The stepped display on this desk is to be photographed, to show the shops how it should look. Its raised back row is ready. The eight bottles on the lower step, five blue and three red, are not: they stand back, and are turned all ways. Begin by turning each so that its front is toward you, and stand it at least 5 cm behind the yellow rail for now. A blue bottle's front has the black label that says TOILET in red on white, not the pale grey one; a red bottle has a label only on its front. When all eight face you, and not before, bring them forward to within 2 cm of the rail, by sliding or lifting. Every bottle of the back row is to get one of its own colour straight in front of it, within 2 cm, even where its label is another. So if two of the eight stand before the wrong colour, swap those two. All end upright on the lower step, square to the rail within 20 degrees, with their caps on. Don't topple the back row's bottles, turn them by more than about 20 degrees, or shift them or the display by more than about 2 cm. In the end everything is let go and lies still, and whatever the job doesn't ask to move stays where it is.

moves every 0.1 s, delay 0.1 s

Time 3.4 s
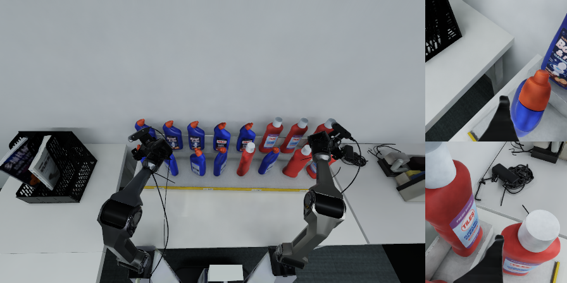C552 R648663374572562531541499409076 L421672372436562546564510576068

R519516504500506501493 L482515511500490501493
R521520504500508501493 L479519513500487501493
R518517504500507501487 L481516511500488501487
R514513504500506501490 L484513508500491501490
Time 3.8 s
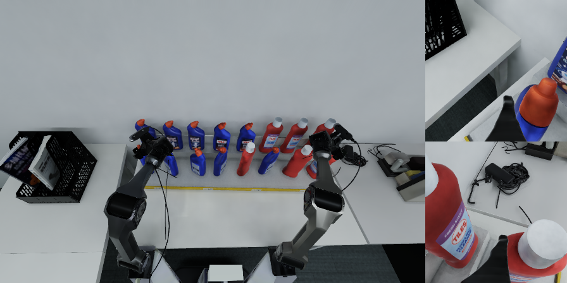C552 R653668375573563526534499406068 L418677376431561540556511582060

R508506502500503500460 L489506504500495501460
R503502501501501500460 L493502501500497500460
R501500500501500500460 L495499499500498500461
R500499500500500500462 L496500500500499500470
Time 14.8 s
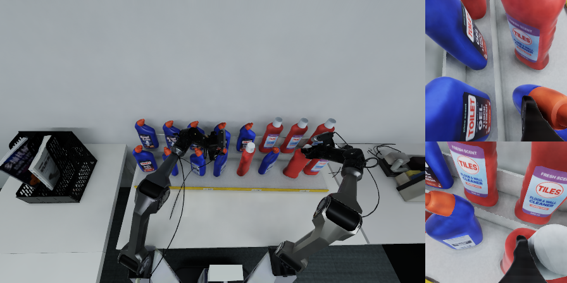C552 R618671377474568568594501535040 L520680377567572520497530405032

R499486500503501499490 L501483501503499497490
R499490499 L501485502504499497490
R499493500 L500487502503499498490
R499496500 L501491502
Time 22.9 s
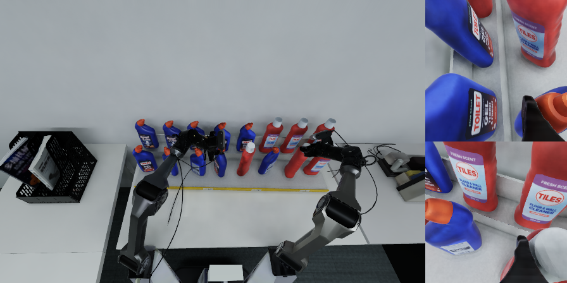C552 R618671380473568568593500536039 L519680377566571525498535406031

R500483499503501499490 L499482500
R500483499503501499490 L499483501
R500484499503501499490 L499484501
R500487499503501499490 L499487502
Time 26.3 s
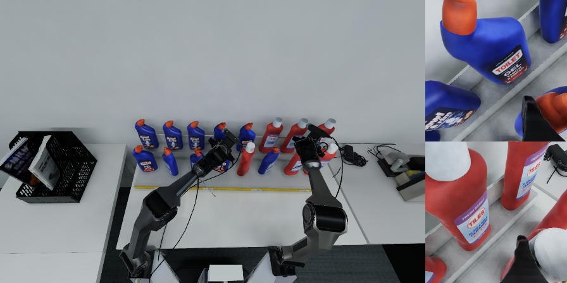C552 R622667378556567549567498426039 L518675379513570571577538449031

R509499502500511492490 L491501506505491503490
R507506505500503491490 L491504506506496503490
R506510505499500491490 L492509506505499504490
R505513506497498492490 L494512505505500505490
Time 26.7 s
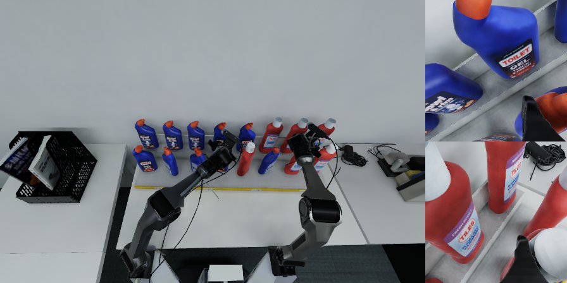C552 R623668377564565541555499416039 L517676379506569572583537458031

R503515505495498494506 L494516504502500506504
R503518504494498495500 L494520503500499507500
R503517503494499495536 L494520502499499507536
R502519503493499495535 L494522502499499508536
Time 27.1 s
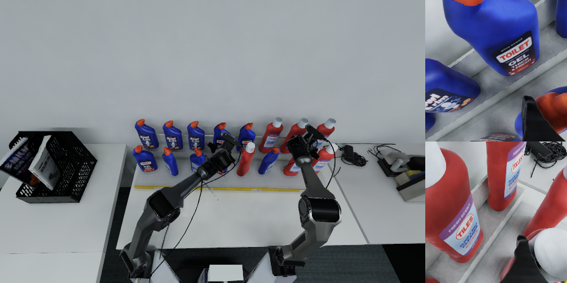C552 R623671378563565541555499417045 L517679378506569572582537457036

R497513498493499496523 L492517496499498507524
R492508494493499496500 L489513491498497507506
R472500491493495498500 L478504482497489500500
R456494488493492499500 L467497475496481495500
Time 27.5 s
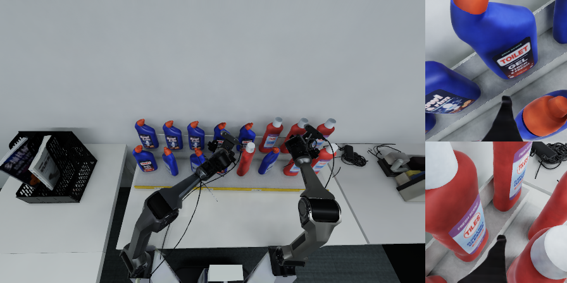C552 R620670379562565544557501418073 L517676377508567573584535459065

R439497492492487500496 L445500477494467486500
R429503498491483500500 L429504481494457480500
R433510504491482499495 L428512490494454478500
R441513506491482499500 L433518497495455479500
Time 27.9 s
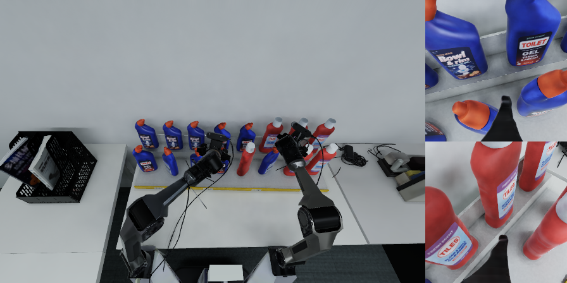C552 R599665377551568552568504427069 L505667369503567574599509487066

R460512505493485498500 L451520501496465486500
R474511504494487497500 L466521501496475493500
R488511503495492496500 L477522501496485501500
R496511502495495495500 L482524500496492507500
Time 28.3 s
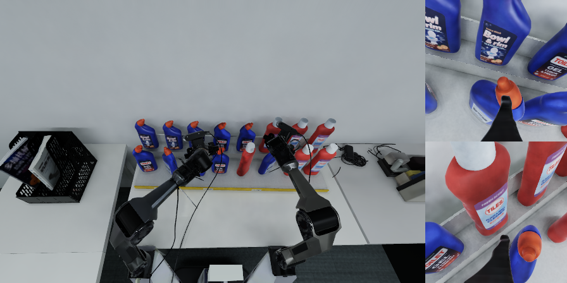C552 R585665378540571558579506439067 L493664368496568573596482522066

R501512501495498494500 L484525500495495510500
R502513501495499494500 L485526501495496511500
R502512501495499494500 L485525501495496511500
R502512501495499494500 L486525501495496511500
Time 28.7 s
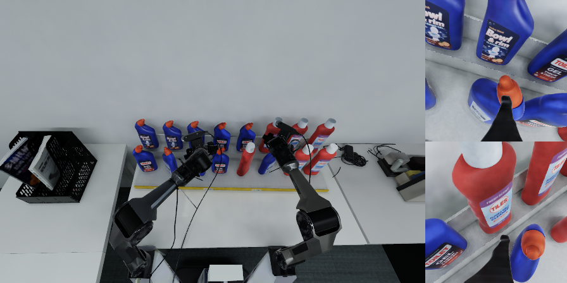C552 R584665378538572559580506441067 L492664368495568573595481524066

R503512501495499494500 L488522501496497509500
R503511500495500495500 L493517501497498506500
R503510499496500497500 L496509501499499503500
R502507499497500498500 L499503501
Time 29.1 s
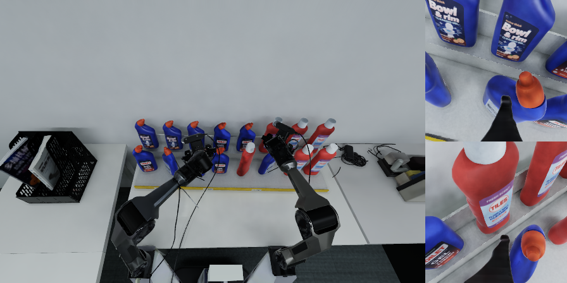C552 R584666379540571557581501442067 L489670368488570570596489527066

R501503499
hold
hold
hold
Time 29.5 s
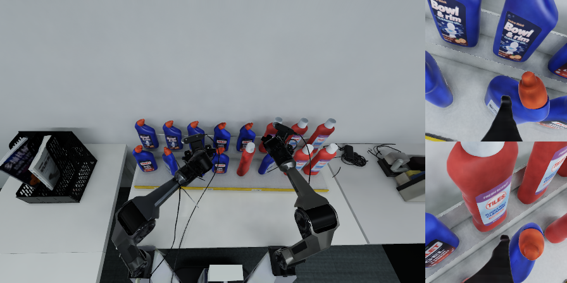C552 R584667379541572556581499442067 L489670368487570570596490528066

hold
R501508502501503501500 L500504506500497499500
R502517504502506501500 L499508512501494499500
R503528507502509501494 L498515518501490499495
R502534510502510501494 L497518522501488498495
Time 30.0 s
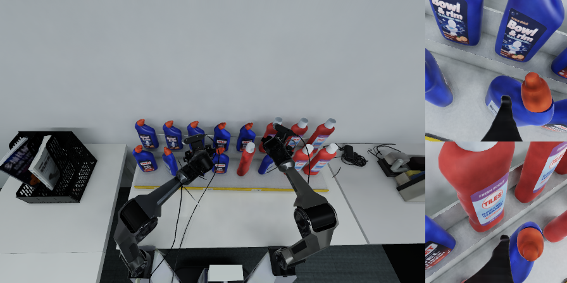C552 R585671379544572554579498439066 L489673370485571569594490531065

R501528509502508501487 L497515519501489498488
R501521508502506501490 L497511515501491499490
R500510505503504502460 L499502508502495499460
R499504504503502502460 L500497504502498499460
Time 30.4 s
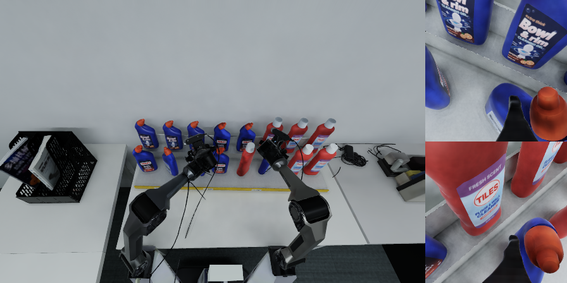C552 R587680380549572550573498432046 L488680376477571567590490541046

R498501503502501501461 L500494502502499499461
R499500502502500501470 L501494502501500499469
R499500502502500501470 L501494502501500499469
R499500502501500501470 L501494502501500499469
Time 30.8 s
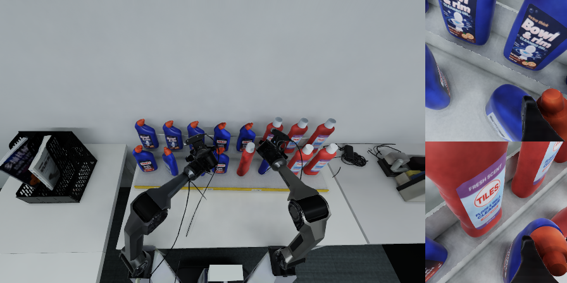C552 R586680381549571550573498431031 L487680376477571567590490543031

R500490502 L500485501
R500479502501499500490 L499476501502501500490
R500480502 L499478501
R500482501 L499480500503501499490
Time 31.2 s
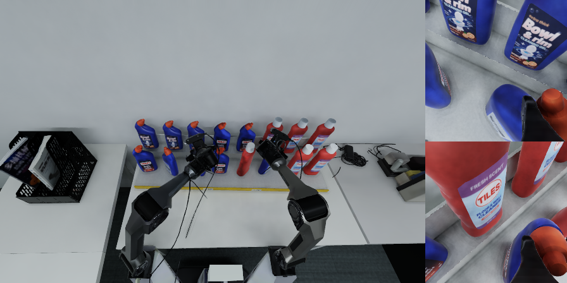C552 R586680381549572549573497432031 L487680376475572565590491544031

R501482501 L500480502504501499490
R501482502503500500490 L502480503505501498490
R501482502503500500490 L502480503505502498490
R501481502504499500490 L501479503505502498490
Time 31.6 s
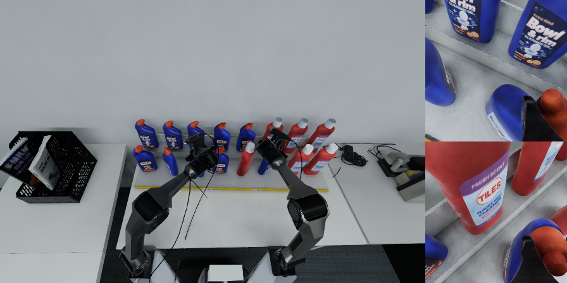C552 R586680381548573548573497432031 L487680375474572564589493544031

R501483502504499500490 L501481502504502498490
R501485502504499500490 L501484502504501498490
R501487501503499500490 L501489502503501499490
R501490501 L501495501
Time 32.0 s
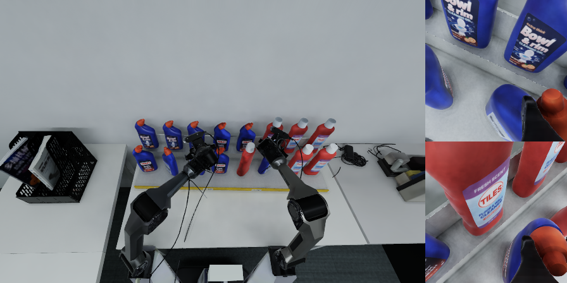C552 R586678381548572549573498432031 L487676376476571566590490543031

R501495500
hold
hold
hold
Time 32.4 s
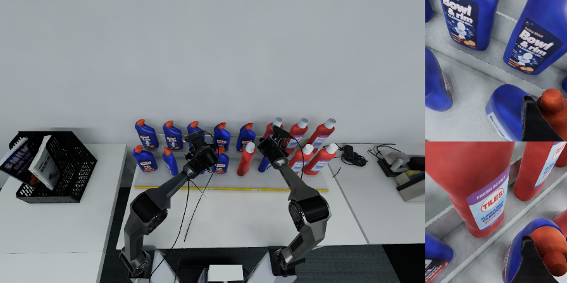C552 R586676381548572551574499432031 L487676376476570567590490543031

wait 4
R501503500500496500490 L501503499499504499490
R501506500500491501490 L504505498498508498490
R498504502501476501490 L506504498499522498490
R494501504502464501490 L507503499499532498490
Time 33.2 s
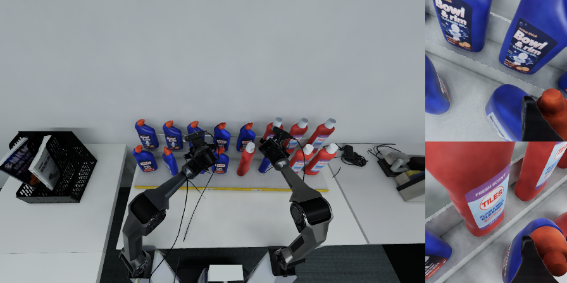C552 R586677381544572554578499437031 L488675376481570569592489537031

R491497506504457501490 L508501500501542498490
R489493508505456501490 L509497502503546497490
R490492509506461501490 L509495502504543497490
R491490509506465501490 L510493502504538496490
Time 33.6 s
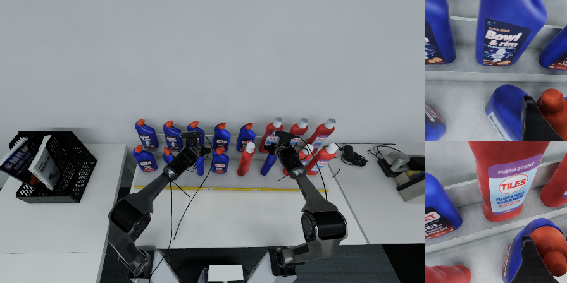C552 R586678381517573567597499476030 L488676376513572569599488494031

R490491509506466502490 L512493501503537495490
R490491509505466503490 L512493502502538495490
R489490509505465504490 L513492501502538494490
R488491509505465504490 L514492501502538493490
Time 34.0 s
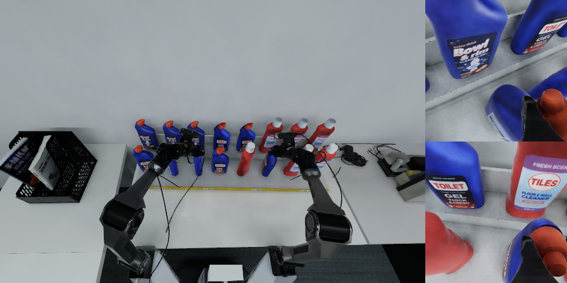C552 R585677381488572568599500517030 L488676376541571557587487452031

R489493509505472504490 L514492500501530493490
R490494508504480505490 L513492499500522493490
R491502508502490504490 L510500499499511493490
R492509507501496502490 L509508500498504493490
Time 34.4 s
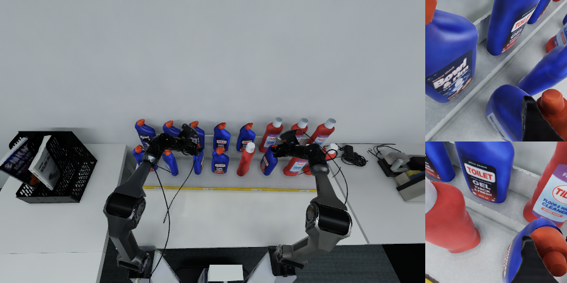C552 R583676381468571563589499546030 L489675377558570542567488427031

R493513507501500503490 L508513501497500492490
R493514507501501504490 L507517501496499493490
R493518506498501505505 L506521500494498494504
R492520505496501505500 L504523499493499496500
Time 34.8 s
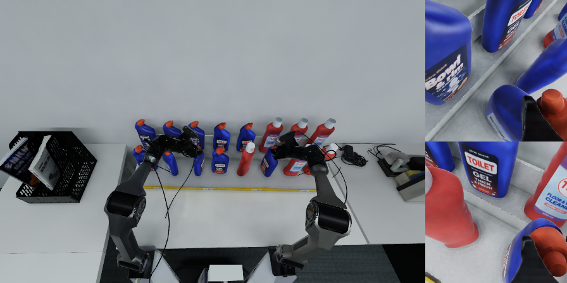C552 R584680381469572562587497548030 L489680376559570540565488425031

R492519504496501506536 L504520499493499496536
R492521503495501506536 L504522498492499497535
R494516499495503506524 L501518496492498497524
R495512495494504506505 L499515493492498498505
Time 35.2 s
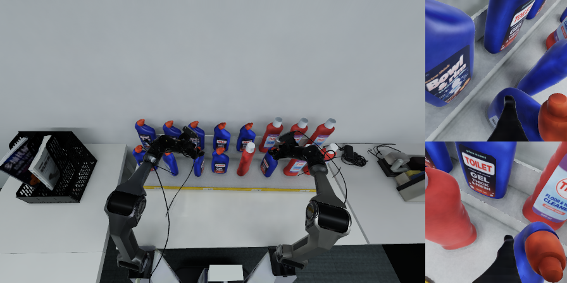C552 R584680382469572563588496548061 L489680377559569541565488425060

R495506491493517510500 L496508489493490499500
R496499487492530514500 L494502486494482500500
R494497488493542518500 L496499486496473500500
R494498490493549520500 L502500485496468501500
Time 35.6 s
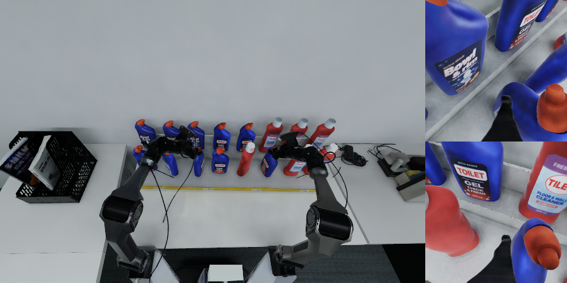C552 R584676379478571566596503529065 L486675376552570550574492434065

R493504492494547519500 L506505487496467501500
R494510495495535515500 L505513491494477500500
R494511495497535515500 L503517492494478501500
R493512496497537515500 L504519491493475502500
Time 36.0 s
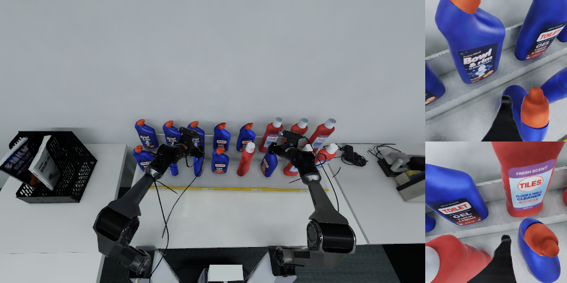C552 R584671377500571571597517484065 L486669374532568566591497459065

R493513497497532514500 L504520492493480501500
R495512496498538515500 L503517493493477503500
R495512496499541515500 L503518493493475504500
R496514496500547516500 L502520493492470505500
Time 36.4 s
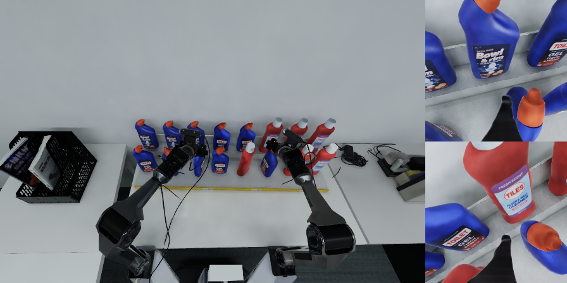C552 R582668376517569570581531450065 L487666373515566573598499481065

R497518497499538512500 L500523494493475505500
R499520497498528508500 L498525495493481505500
R498522498496515504500 L498527495492489504500
R497524498494508502500 L499528495492494503500
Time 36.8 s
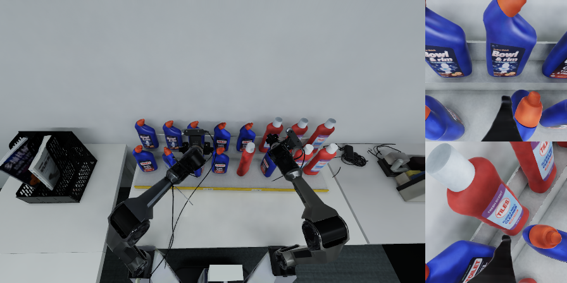C552 R582665376534568565552544427065 L487663372496565576600502504065

R496525499493503501500 L501529495491496502500
R496525499492502501500 L502529495491497502500
R496525499492501500500 L502529495491498503500
R496526499492501500500 L502530495491498503500
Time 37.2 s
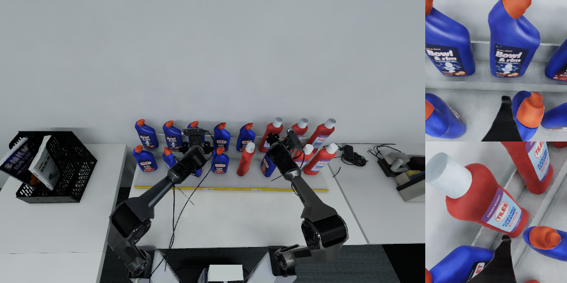C552 R583665375536568564548545425065 L487663372493565575600503507065

R496522499493501501500 L502526495493498502500
R497516498495501501500 L502518496495499501500
R498510497497501501500 L500511497497499500500
R499505498 L499506498
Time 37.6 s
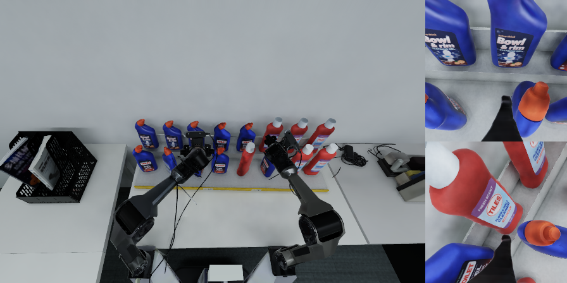C552 R582670376536571560548541422065 L488669372491569572600505508065

R500502499 L499503499
hold
hold
hold
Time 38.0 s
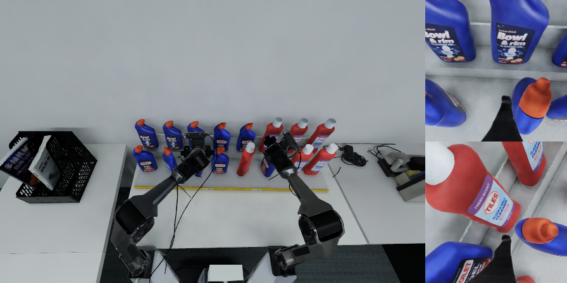C552 R582671375536572559548540422065 L487670371491570571600505508065

R505505505501501500500 L499503506501498501500
R510510510502502499500 L499506512502497501500
R512518514502504499496 L500512517503494500496
R515521517502505499500 L500515521503492499500
R514518515501504499488 L501511520504493498488
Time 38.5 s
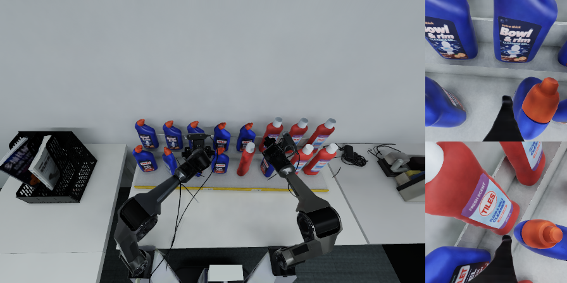C552 R583676377538572558545540420063 L487675373487571570599506512063

R511513512501503499490 L501507517504495498490
R508505508502501499460 L500499513504497498460
R505500505502501499460 L500494510504499498460
R504497504502500499461 L500491508503500498461
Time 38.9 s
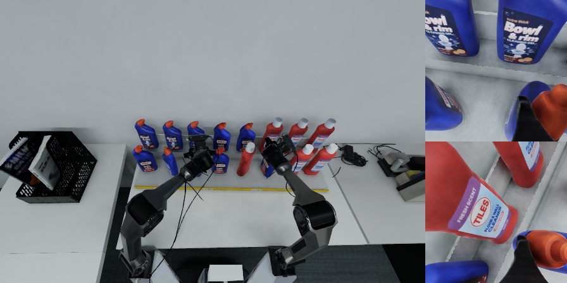C552 R585681380540572557542541419036 L488680376483570569598506518036

R505498502501500499468 L501491507503500499469
R505498502501500499468 L501491507503500499469
R505498501500501499468 L501491507503501499469
R503489500 L502485503
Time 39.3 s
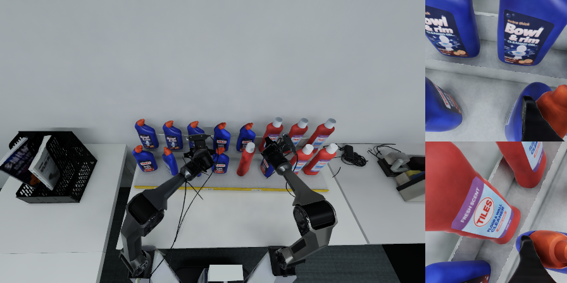C552 R585680381540572557543541419032 L488680376483570569598505519032

R501480498 L503478500501501498490
R500480499 L502479499
R499482500 L501480499
R498482502503498499490 L500481500503501499490
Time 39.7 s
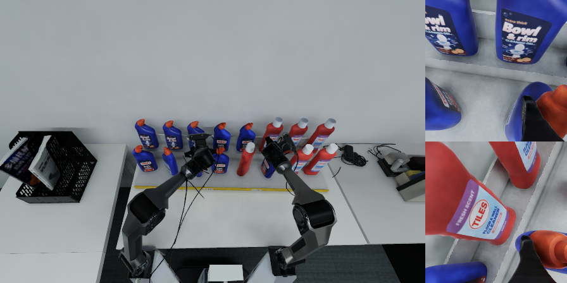C552 R586680380541574554541538417032 L488680376483572567598506519032

R497482503504498499490 L500481501504501499490
R497482504504498499490 L500481502504500499490
R497482504504498500490 L500481502504500499490
R498483504504498500490 L500483501504500499490
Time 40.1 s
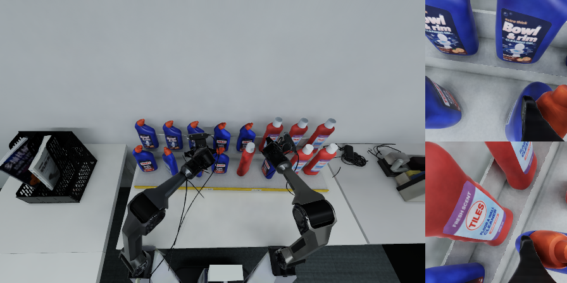C552 R586680379542574553540537416032 L488680376483572567598506519032

R498486504504498500490 L500488501503501499490
R498489502504499500490 L499491500
R499491501503499500490 L499493501
R499493501 L500496501
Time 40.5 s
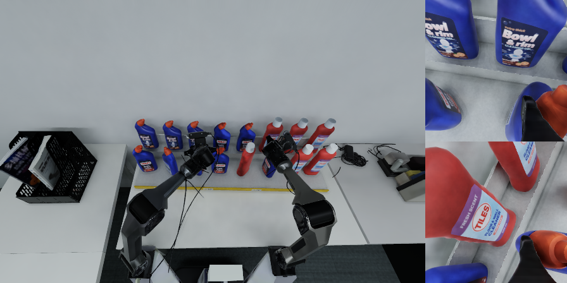C552 R586678380542573554541538417032 L488676377483571568598504519032

R499495502 L501498501
R499497502
R499498501
hold
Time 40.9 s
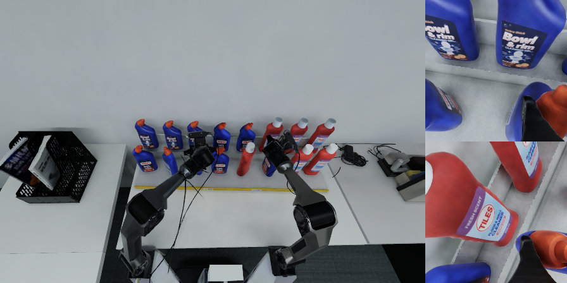C552 R586677380541572555541539418032 L488676377483571569598504519032

hold
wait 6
R501502500500495501490 L500502500500504499490
R501504500500490502490 L501503499500509498490
R497504501501476502490 L503502499500523498490
